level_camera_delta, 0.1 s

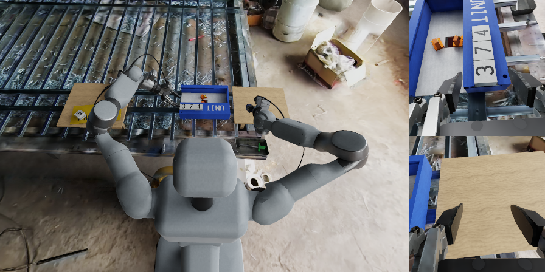R 315 1006 807, 10 64 76, 99 0 -13, 66. L -121 1018 839, 71 70 1, 1 0 -100, 60. Camera 1206, 2 86 51, 100 -3 0

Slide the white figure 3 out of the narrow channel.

R500500500500500500501 L511517498500500500492
